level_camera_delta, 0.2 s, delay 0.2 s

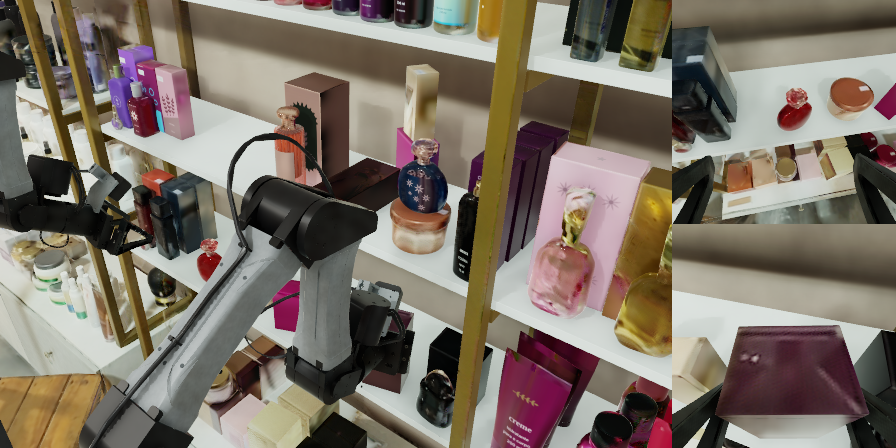R 72 673 737, 34 44 83, 92 1 -38, 77. L -397 607 967, 65 51 57, 66 -1 -75, 98. Camera 487, 0 53 85, 100 1 0

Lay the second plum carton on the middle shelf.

R500500500500500500492 L500500500500500500500
